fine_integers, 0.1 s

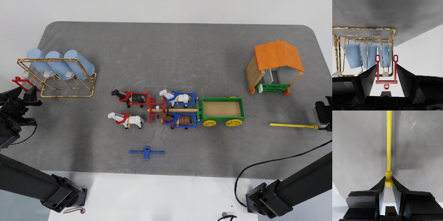R 273 -584 34, 0 -1 -100, 100 -4 0, 15. L 372 537 109, 96 3 -28, -4 100 -1, 51. Camera 3 -16 717, 43 3 -90, 3 -100 -2
27349,-58368,3396,22616,21732,-102,1470,37182,53714,10944,-449,18546,126,5113

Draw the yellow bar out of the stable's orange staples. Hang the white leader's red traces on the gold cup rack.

27339,-58359,3379,22597,21741,-86,0,37168,53687,11247,-307,18411,166,4052
